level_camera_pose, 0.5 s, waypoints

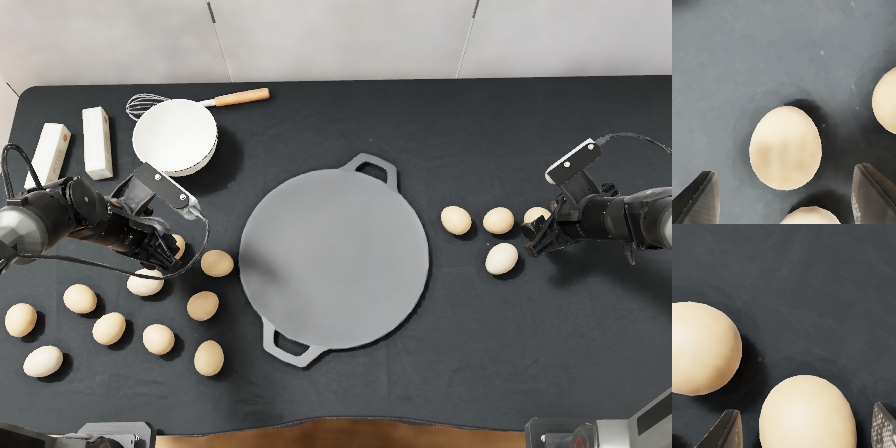R 303 835 352, -28 89 36, 81 1 59, 52. L -278 792 306, 15 97 20, 78 1 -63, 56. Camera 866, -2 92 38, 100 2 0
R576709338472589536581501559052 L431698327515597520578501437056

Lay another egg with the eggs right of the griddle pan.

R577693346475583550580488559050 L432710327515597521578501438057
